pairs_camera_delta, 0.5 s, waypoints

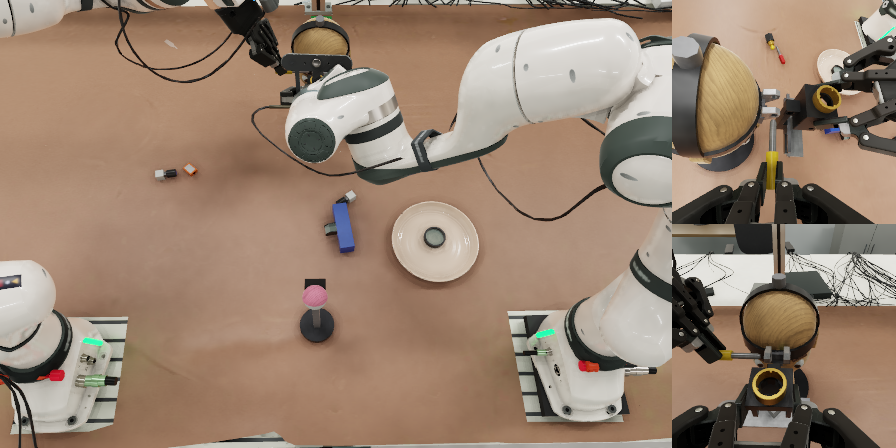R -38 -279 1028, 0 -46 89, 100 2 1, 44. L -119 -335 1056, 49 56 67, -1 77 -64, 13. Camera 1072, 1 -42 -91

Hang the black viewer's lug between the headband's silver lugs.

R: position x=+2 y=-7 z=+0 rotation rx=+0.7 ry=+0.4 rz=-0.2 grip=-41 | L: position x=+3 y=+1 z=-1 rotation rx=+0.0 ry=+0.1 rz=-0.2 grip=-12
